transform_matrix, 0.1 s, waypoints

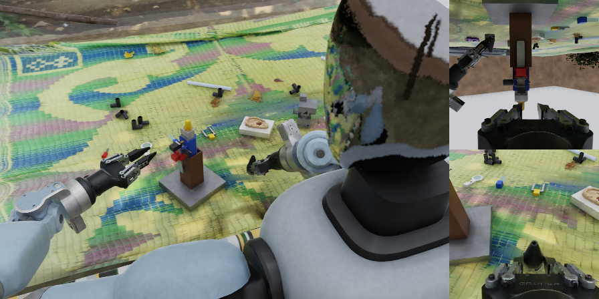R 555 -85 50, 67 23 -71, 30 -95 -3, 31. L 547 196 195, 46 -89 -1, 89 46 2, 24. Camera -243 272 883, 71 -24 -66, -32 -95 0
right matrix: 0.679 0.301 0.669 0.555 0.193 -0.953 0.233 -0.085 0.708 -0.029 -0.706 0.050; gripper: 0.031
left matrix: 0.014 0.889 0.457 0.547 0.018 0.457 -0.889 0.196 -1.000 0.021 -0.010 0.195; gripper: 0.024

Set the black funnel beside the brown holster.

right matrix: 0.676 0.319 0.664 0.555 0.213 -0.948 0.238 -0.067 0.705 -0.020 -0.708 0.043; gripper: 0.000
left matrix: 0.018 0.890 0.456 0.547 0.018 0.456 -0.890 0.202 -1.000 0.024 -0.008 0.201
